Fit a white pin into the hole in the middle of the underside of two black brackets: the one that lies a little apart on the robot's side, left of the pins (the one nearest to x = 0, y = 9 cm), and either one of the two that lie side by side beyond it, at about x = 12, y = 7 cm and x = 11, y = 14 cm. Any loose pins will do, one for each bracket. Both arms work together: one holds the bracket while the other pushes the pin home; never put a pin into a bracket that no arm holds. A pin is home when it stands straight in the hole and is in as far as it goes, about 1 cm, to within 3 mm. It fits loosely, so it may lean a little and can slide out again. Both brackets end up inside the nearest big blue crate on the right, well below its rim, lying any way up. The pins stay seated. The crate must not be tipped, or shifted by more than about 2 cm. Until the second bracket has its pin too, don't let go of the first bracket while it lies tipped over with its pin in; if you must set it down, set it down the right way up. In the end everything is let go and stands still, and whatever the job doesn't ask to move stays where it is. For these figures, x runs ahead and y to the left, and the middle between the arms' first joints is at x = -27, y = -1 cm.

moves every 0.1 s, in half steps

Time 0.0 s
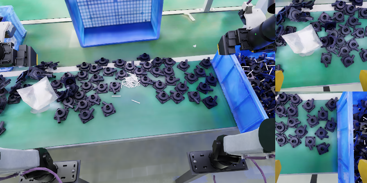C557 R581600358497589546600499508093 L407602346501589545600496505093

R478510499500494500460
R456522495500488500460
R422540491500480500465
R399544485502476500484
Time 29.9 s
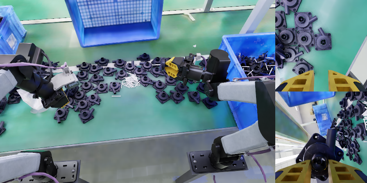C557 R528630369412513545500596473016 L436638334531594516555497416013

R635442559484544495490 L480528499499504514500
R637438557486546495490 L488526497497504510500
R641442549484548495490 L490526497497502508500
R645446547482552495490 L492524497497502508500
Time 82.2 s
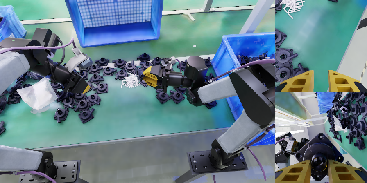C557 R509630359403505524501599483017 L454627341557581514561470426014

R630486540459538487490 L357474475515434547500
R632492535457542489490 L359478477513436547500
R632494529456544491490 L379488482509446541500
R632490529458546493490 L401492488508456535500
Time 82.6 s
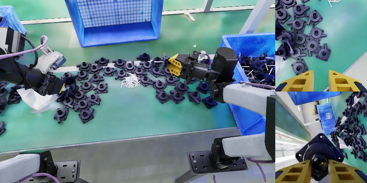C557 R533622367414511549497596473017 L434620337532587537585491448014

R637482527462550496490 L436500494502472524500
R641474527464554498490 L464504500501484516500
R645476521466558498490 L482506505501492510500
R649480518464560500490 L488504507501494508500
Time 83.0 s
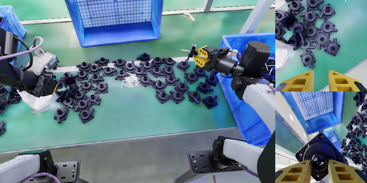C557 R557615372434518573487593466017 L429620336523589539589496455014

R654490512464560500490 L490504507502496506500
R654494506464560502490 L492502505502498506500
R654502498464560504490 L494502506
R655508492464558504490 L496502506
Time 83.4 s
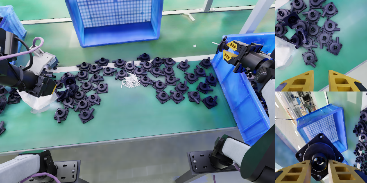C557 R585610373464528589474589462017 L428621336521590539590498456014

R655522488464556506490 L498502506
R657538486461556508490 L500500506
R654562480459554509490 L502500506
R650574474457554509490 L502500506
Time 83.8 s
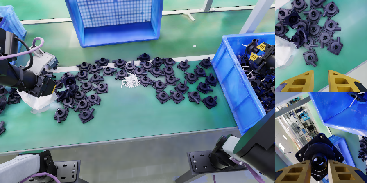C557 R608612371490538592461583461017 L428621336520590539590499456014

R638590467457550509490 L502500506
R631602462457548507490 L500500506
R615622457455546507490 L500500504
R603634453454544505490
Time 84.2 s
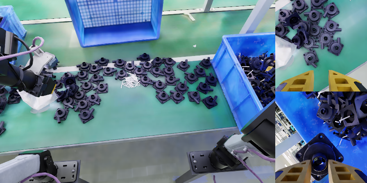C557 R631627364515557581446573459017 L427620337520589540590499456014

R579636455456536503490
R561638456458530501490
R538622466462520502490
R525602478466514500490
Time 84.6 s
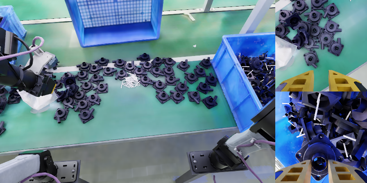C557 R640644359525570566438565455017 L427620337520589540590499456014

R517576487470508498490
R506564494472502498490
R498554498474500500490
R494546504476498502490
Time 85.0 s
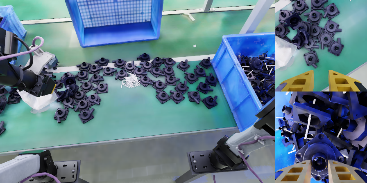C557 R642649357530575559438562452017 L427620337520589540590499456014

R494536504482496505490
R494530502486496505490
R494524502488496505490
R494522502490496505490
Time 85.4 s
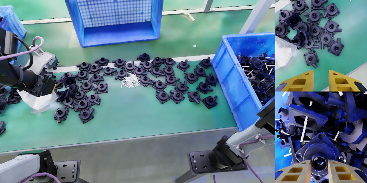C557 R642651357531577556439561450017 L427620337520589540590499456014

R494522504490496505490
R492518503492496505490
R494510502494498506490
R494506500
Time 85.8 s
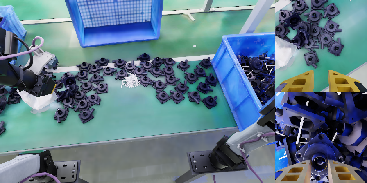C557 R642653358529579554438558447017 L427620337520589540590499456014

R494506498
R494506498
R494506498
R494506498
R496506498
R496506498
R496506498
R496506498
R496506498
R496504498498500502526
R496504498498500502526
